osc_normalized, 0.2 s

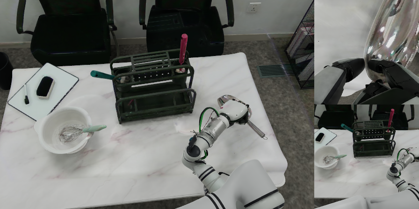R 99 -389 89, -36 -26 -90, -20 -92 34, 3, tips 30 78 155, 28 105 162, 8 89 98, -11 88 90, -30 88 85. Camera 135 215 1081, 25 -45 -86, -88 -48 0

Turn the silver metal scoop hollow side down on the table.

[-0.010, -0.009, 0.129, 0.066, 0.262, 0.064, 1.00, 0.000, 0.000, 0.000, 0.000, 0.000, 0.000, 0.000, 0.000, 0.000, 0.000, 0.000, 0.000, 0.000, 0.000, 0.000]
